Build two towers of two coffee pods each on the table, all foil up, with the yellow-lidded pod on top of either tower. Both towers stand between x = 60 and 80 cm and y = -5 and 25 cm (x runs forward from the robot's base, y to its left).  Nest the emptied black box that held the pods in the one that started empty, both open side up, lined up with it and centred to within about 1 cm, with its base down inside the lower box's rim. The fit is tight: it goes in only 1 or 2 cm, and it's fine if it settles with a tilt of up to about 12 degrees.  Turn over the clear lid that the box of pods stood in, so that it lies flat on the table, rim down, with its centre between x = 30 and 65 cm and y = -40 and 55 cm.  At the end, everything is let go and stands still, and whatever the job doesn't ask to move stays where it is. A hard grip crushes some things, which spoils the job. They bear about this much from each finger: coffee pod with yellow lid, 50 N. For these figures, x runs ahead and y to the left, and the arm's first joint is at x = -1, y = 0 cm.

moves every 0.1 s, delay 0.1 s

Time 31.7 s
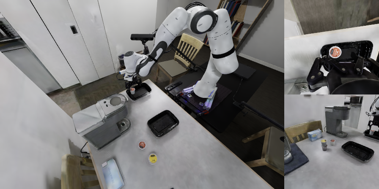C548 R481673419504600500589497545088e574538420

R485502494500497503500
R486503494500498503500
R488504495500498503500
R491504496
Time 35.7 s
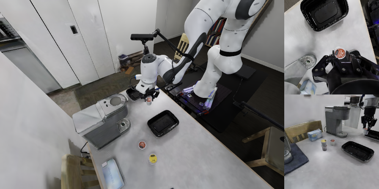C548 R513651366504600505600496505049e600519403

R510497413502524503490
R497497410502524502490
R479500409502523501490
R465504408502522499490
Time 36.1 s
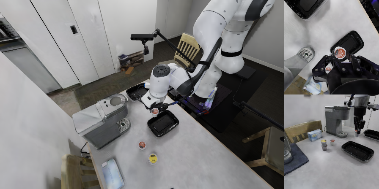C548 R520648340501600506598500482049e600520396

R452508410502520498490
R444512411502519498490
R444526422503516498490
R448539431503514498490
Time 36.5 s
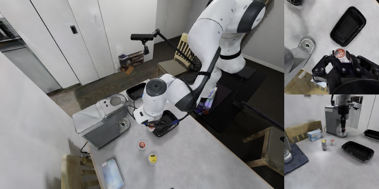C548 R511647315502600506593500464049e589530386

R460548451503510499490
R471551466503506499490
R481543481502504500490
R486532488502502500490
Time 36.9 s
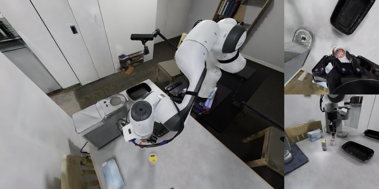C548 R502658301504600507590499456049e579546376

R489518492
R491509493
R493505494
R495505495
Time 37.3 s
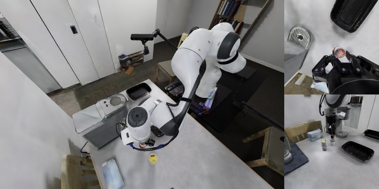C548 R501663300505600507589498455049e576551374

R496506496
R496506496
R497506496
R498505497
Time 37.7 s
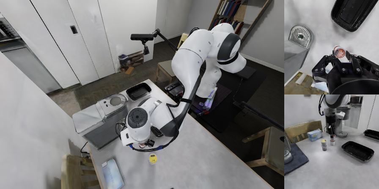C548 R500664300504600507589500455049e576551373

R499503499
hold
R499499502
R500498502
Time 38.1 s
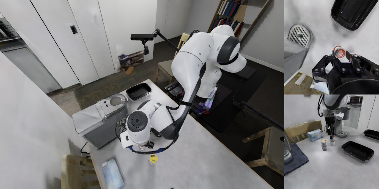C548 R499665299504600509589500455049e576553371

R501498501
R502499501
R502499501
R502499501
R502499501
R502499501
R502499501
R502499501500500500540
R502500501500500500540
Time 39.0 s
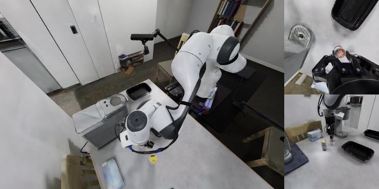C548 R499665299504600509589501455049e576553371

R502500501500500500540
R502500501500500500532
R502491501500500500523
R502483501500500500514
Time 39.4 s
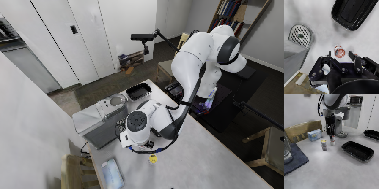C548 R499665299504600509589501455079e576553372

R506469507500501500505
R510458513501502501500
R519464528502503502460
R528474542503505504460
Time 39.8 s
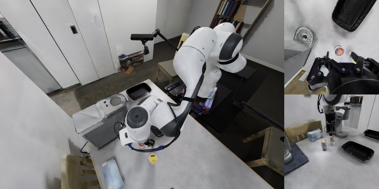C548 R499657300503600509589502454087e578549373

R531487564505508507460
R529495579506509510460
R523498592507511514466
R518498597507512516476
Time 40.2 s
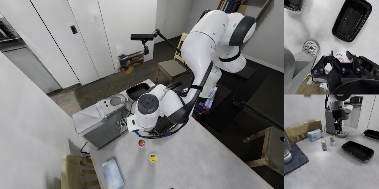C548 R505653317499599516585509447053e585536380

R514496597507513517485
R511495594507513518494
R507494591507513518500
R504494587506513518500
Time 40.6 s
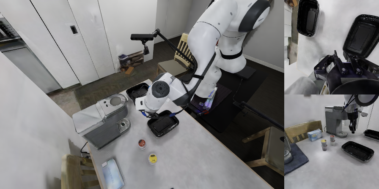C548 R508654347487595528573528438033e595525388

R502494585505513517500
R501495583505512517500
R498504578504510515500
R496514573503509514500
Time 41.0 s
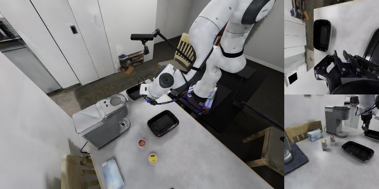C548 R507653377478588541558546433033e600520395

R493530555502507511500
R490542539501505509500
R489542519499502505500
R487540506498500503500
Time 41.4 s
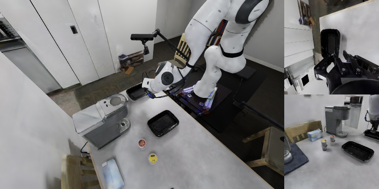C548 R508660397472583548546555431033e599520398

R486527498498499502500
R484514495498498502500
R482506493498498503500
R483502493498498503500
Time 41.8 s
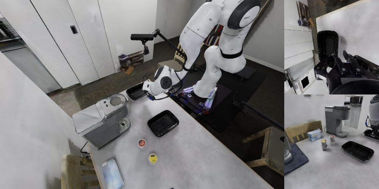C548 R508668399473583548545555430033e594523396

R484502493498498503500
R485502494498498502500
R488503495
R492503497
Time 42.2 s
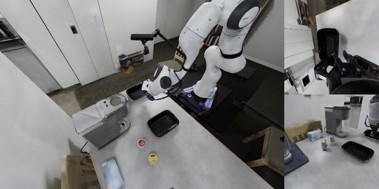C548 R506668398471584547545555430033e593524395

R495503498
R498502499
hold
hold
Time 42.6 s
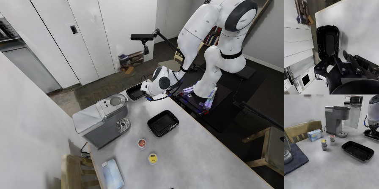C548 R504669397471584546545555430033e591525395

R501498500
R501498500
R501498500
R501498500
R501498500
R501498500
R501498500
R498506504
R495514508
R493519510
R492524511
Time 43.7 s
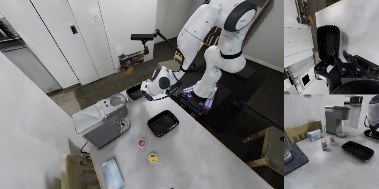C548 R504670398470584546545555430033e591525395

R493520507
R494515504
R495510501
R496506500
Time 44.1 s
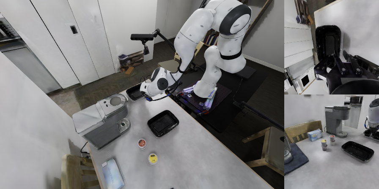C548 R503674401471584546546555430033e588528394

R497505500
R498504501
R499504501500500500467
R499503500500500500467
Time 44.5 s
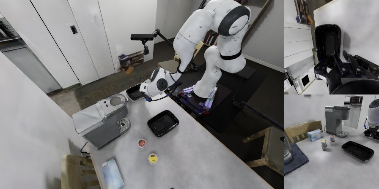C548 R502675401470584546545555430031e587528394

R500502500500500500470
R500500499500500500480
R500499499500500500489
R501499499500500500492
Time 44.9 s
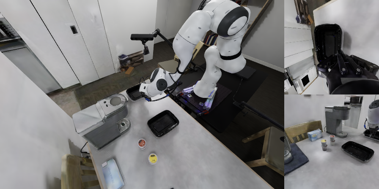C548 R502675401470584546545555430008e586529393

R501492499500500500492
R501484499500500500492
R501464499
R502445500
R509435496
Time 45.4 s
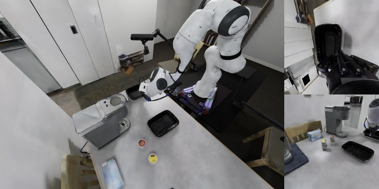C548 R500673400469584546545555429008e588528394

R518432491501500497492
R535448474500500496492
R548465460500500495492
R558481445500500494492
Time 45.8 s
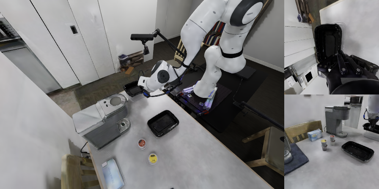C548 R499657394467584544543555428008e597521397

R563490436501500494492
R563493432501500494492
R562494433500501495492
R561493434500502496492
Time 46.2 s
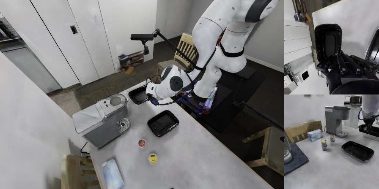C548 R513655372470586541547551428008e604518395

R559492436500502497492
R556492436501503497492
R553491435501503497492
R551492434501503497492
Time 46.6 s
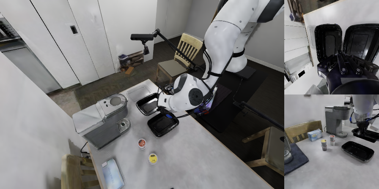C548 R529654349471587539548548427008e608518389

R549495433501502497492
R543504443502502497492
R537513453503503496492
R525520472503503496492
